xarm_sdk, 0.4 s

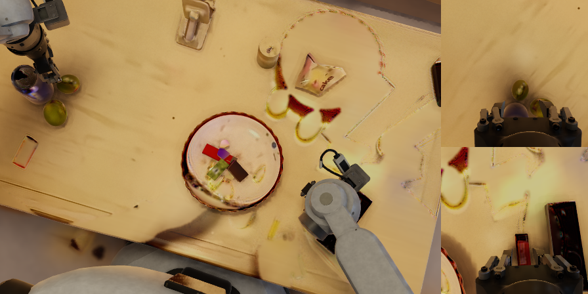R 327 -185 22, 14 -7 -99, -43 -90 0, 35. L 402 447 142, 0 0 -100, -78 -63 0, 59. Camera 158 -9 1266, 17 6 -98, 32 -95 0
right.set_servo_cartesian([327.3, -185.3, 22.5, -179.9, -8.9, -25.7])
right.set_gripper_position(334)
left.set_servo_cartesian([402.2, 447.3, 141.8, -179.9, -0.1, -51.2])
left.set_gripper_position(563)

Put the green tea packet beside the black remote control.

right.set_servo_cartesian([325.4, -184.4, 33.1, -179.9, -8.8, -25.6])
right.set_gripper_position(392)
left.set_servo_cartesian([402.3, 447.4, 141.8, -180.0, -0.1, -51.3])
left.set_gripper_position(572)
